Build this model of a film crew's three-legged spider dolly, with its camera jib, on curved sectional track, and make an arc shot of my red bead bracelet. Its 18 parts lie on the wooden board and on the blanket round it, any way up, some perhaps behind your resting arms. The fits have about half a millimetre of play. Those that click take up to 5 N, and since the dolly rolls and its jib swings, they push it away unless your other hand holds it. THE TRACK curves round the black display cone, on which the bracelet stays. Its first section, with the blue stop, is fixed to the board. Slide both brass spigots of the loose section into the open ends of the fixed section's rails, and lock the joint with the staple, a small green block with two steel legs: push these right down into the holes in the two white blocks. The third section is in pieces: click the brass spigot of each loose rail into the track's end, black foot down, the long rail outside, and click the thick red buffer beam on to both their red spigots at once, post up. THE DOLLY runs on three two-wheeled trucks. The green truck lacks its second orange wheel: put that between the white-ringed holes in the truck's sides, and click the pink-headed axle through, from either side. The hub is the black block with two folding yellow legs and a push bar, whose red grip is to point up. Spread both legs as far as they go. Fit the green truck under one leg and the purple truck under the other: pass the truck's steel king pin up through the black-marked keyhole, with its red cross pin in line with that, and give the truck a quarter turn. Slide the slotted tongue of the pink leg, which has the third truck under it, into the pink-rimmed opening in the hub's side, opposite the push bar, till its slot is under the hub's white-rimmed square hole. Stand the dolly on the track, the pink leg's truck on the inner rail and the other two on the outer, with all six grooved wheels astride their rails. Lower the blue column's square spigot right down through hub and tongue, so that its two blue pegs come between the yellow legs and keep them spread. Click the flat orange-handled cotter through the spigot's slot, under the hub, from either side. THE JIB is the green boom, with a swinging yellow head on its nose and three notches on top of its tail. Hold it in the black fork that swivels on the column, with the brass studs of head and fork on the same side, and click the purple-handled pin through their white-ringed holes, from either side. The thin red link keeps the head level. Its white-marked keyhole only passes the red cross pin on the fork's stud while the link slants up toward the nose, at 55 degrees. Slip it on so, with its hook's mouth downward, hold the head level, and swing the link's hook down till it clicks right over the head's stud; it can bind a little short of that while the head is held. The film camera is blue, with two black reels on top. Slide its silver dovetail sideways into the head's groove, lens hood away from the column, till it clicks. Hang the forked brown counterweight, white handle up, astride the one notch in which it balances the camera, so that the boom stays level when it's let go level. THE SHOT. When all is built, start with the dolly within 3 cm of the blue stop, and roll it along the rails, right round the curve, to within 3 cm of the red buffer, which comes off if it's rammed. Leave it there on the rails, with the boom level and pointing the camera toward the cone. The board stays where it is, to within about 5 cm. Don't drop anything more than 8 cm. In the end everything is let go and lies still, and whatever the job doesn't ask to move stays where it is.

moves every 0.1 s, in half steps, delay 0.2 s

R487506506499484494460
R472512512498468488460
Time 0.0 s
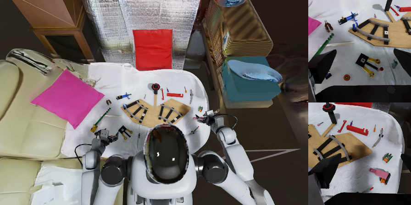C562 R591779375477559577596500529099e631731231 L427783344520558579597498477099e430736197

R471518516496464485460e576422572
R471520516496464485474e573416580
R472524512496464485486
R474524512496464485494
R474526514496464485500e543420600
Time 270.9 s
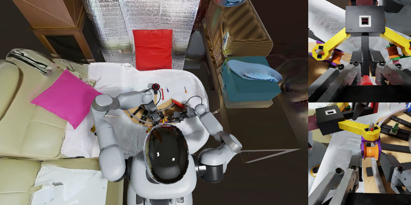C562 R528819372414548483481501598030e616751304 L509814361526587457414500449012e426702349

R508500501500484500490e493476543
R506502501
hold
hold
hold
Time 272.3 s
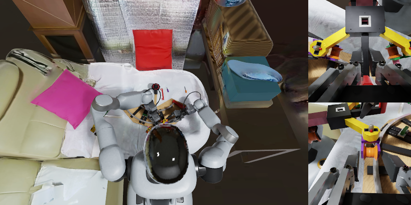C562 R529819372416548475472501596039e614747313 L508815361525587457414500449012e426702349

L504498501
R512494504 L504498501
R523488506
R525488508
R519488509e516474513
R515490506e518470515
R519496505
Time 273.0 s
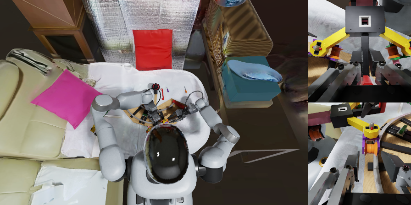C562 R532817373415547475472501596039e616745313 L508815361526587457414500449012e426702349

R516498502
R514494504
R514494504e513476510
R512492504e514474512
R512502502
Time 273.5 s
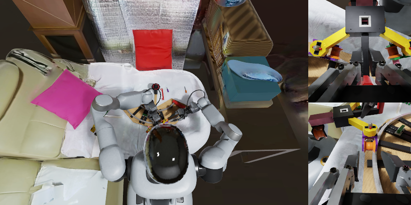C562 R536815374416547475472501596039e618741315 L509815361526587457414500449012e426702349

R504502501
hold
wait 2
L490498498500484500490
L480496499498468500490
L468494497498462500490
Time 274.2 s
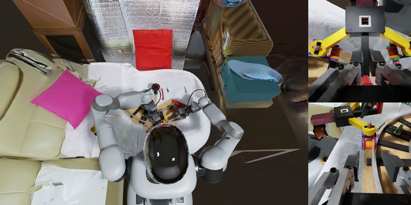C562 R537815375416548475472501596039e620738316 L509815361528587458417501445012e423701347

L472494496500464500490
L475494490500464502490
L475496490498464502490
L477496490498464500490e440512456
L479496495500464500490e442516455
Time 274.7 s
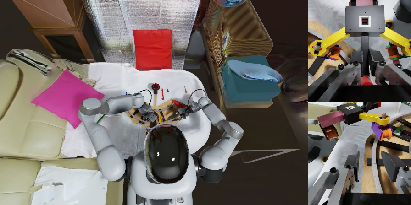C562 R537815375416548475472501596039e620738316 L502813362540586470441500419012e409700340

L489498494500464500490
L495498495498464500490
L494500497498464500490
L494500499500464500490
L494500497500464498490
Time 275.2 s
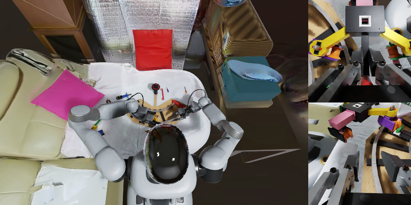C562 R537815375416548475472501596039e620738316 L498813363548587486473499404012e397703330

L497500495498464498490e468524461
L494500497498464500490
L496498499500466500490
L496498499500466500490
L496500497498464498490
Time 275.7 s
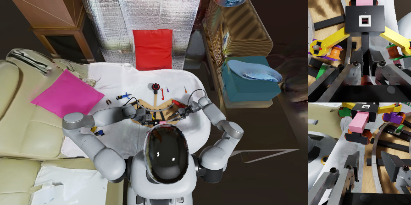C562 R537815375416548475472501596039e620738316 L496814365549587503507499400012e390708321

L500502500500464498490
L502502502500464500490
L506502501500466500490e499512494
L506502503500464498490e502508500
L504504503500466500490
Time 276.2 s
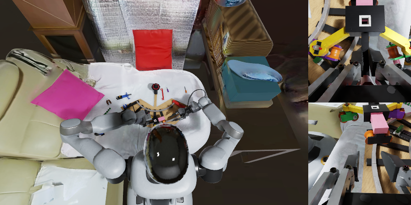C562 R537815375416548475472501596039e620738316 L495815367545587522545499411012e388714316

L506502503500466500490
L510502504500464500490
L509502505500466498490e516514515
L510502504500466498490e519508521
L503500509502464500490
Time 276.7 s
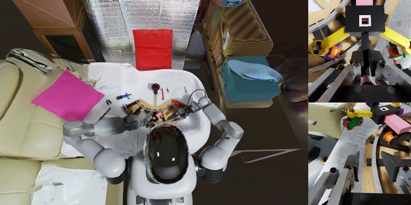C562 R537815375416548475472501596039e620738316 L495816368536587534570498429012e390719316

L509502507502464500490
L515504506500466500490
L521506511500466498490
L522508518502464498490
L519510519502464500490
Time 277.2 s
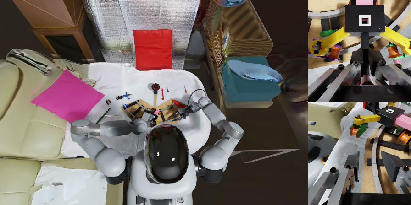C562 R537815375416548475472501596039e620738316 L497818371523587544590499456012e397726321

L522508518500464500490
L519510519500464500490
L517512519502468500490
L510510512502482500490
L503512507500492500490
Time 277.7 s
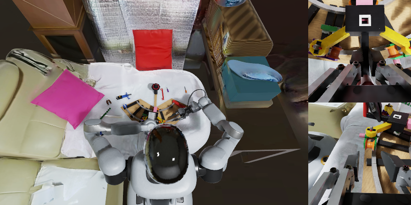C562 R537815375416548475472501596039e620738316 L502820375507587549599499488012e409736326

L499512506
L501512504502498500490
L503510505502498500490
L504512503e510496512
L502512502502498500490e508494511
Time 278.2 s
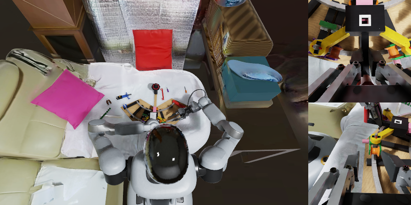C562 R537815375416548475472501596039e620738316 L502824376504587549600499493012e413739327

L501508506
L501502506
L501498504
L501498504
L501498504
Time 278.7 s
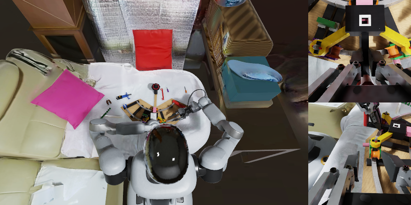C562 R537815375416548475472501596039e620738316 L502826376504587549600499495012e414739328

L501498504
L502498502
L502498502
hold
hold
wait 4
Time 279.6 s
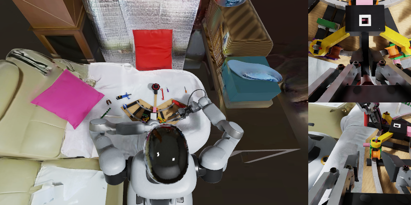C562 R537815375416548475472501596039e620738316 L502826376504587549600499494012e414739328

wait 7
L502500502498498500490
hold
L501502504
L497506504
L500506502
L500504500e505494507
Le505494507
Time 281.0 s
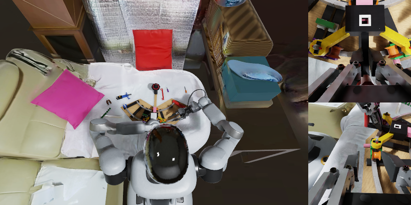C562 R537815375416548475472501596039e620738316 L503826377504587549600499495012e414739328

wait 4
L498502500
hold
L498506500
L498510500
L498512500
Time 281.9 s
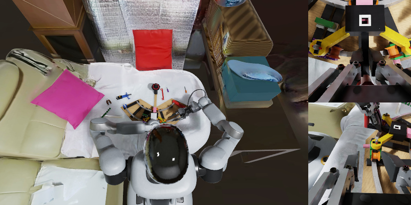C562 R537815375416548475472501596039e620738316 L503827377504587549600499495012e415738329

L500514498e507496507
L500510498e507494509
hold
L498504498
L498502498
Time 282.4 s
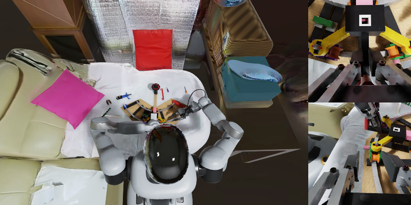C562 R537815375416548475472501596039e620738316 L503829377504587549600499495012e415738330

L498502498
L498502498
L498502498
L498502498
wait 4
L498498498
L498498498500498502514
L500498500500500502512
L502498500500500500510
hold
hold
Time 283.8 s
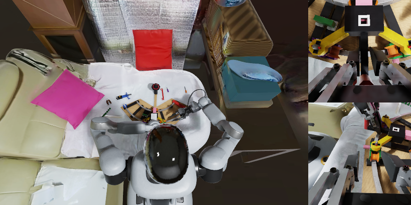C562 R537815375416548475472501596039e620738316 L503828376503587549600499495022e415738330

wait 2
L500478488
L498454475
L503432470
L505426470
L507454483
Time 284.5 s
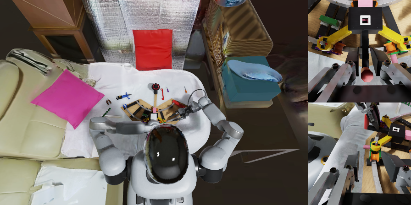C562 R537815375416548475472501596039e620738316 L502821372502587549600500496023e414736330

L505484495
hold
hold
hold
hold
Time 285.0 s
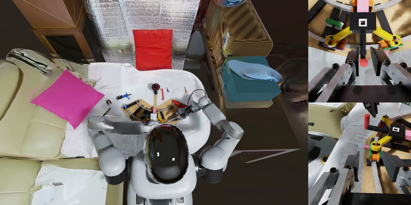C562 R537815375416548475472501596039e620738316 L502815370503587549600499496023e412734330

L490496511516506502522
L481492521530512503522
L476496514534516505515
L478496513534514505500
L480498513532514503500
L477498517532514505500
